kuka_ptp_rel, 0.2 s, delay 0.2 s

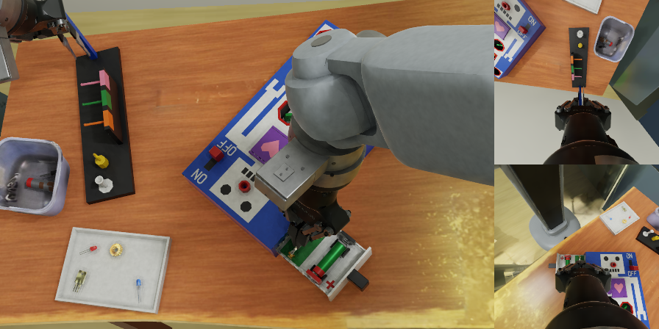R joints 19 59 -94 89 15 5 -50, 371 -83 26, -23 25 -94, 63 78 5, 3. L joints -38 -57 109 -86 20 -8 43, 625 233 131, 40 10 -91, -24 97 0, 16. Camera 152 -199 850, 36 21 -91, 8 -98 -19

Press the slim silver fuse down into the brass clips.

R: PTP_REL {A1 -0.09, A2 0.16, A3 -0.01, A4 -0.23, A5 0.06, A6 0.15, A7 0.03}
R: GRIP(0.0)
L: GRIP(16.4)
